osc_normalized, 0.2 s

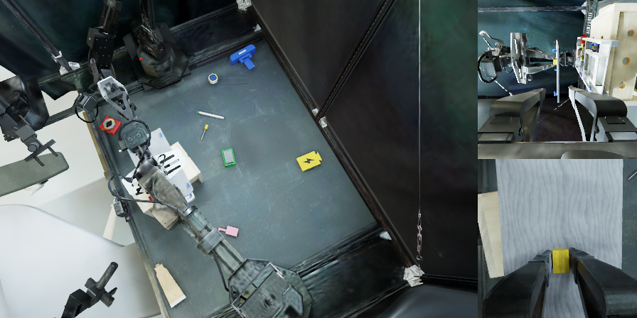R -134 -6 244, -3 42 -91, 100 7 0, 14. L -148 168 230, 6 -100 -2, 1 2 -100, 30. Camera -40 -298 1037, 13 27 -95, 90 -44 0

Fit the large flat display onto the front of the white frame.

[-0.003, 0.005, 0.000, 0.000, 0.000, 0.000, 1.00, 0.000, 0.000, 0.000, 0.000, 0.000, 0.000, -0.03]
